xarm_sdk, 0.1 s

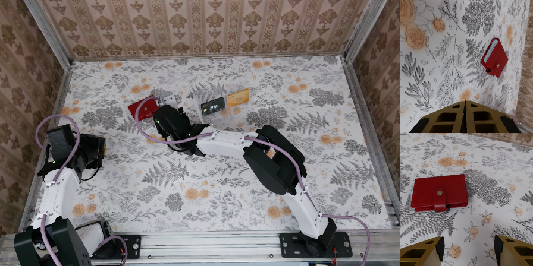R 401 133 98, 78 34 -52, 39 -92 -1, 45. L 293 334 108, 70 -17 -70, 67 -17 72, 0. Camera -162 -1 947, 50 3 -86, 0 -100 -3
right.set_servo_cartesian([401.1, 132.8, 98.0, -178.6, -58.5, 22.0])
right.set_gripper_position(407)
left.set_servo_cartesian([292.5, 333.7, 108.1, 134.1, -0.3, 76.0])
left.set_gripper_position(0)

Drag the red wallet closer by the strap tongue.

right.set_servo_cartesian([419.4, 171.5, 82.8, -180.3, -58.0, 26.0])
right.set_gripper_position(403)
left.set_servo_cartesian([295.4, 328.8, 121.9, 132.4, 0.3, 75.0])
left.set_gripper_position(3)
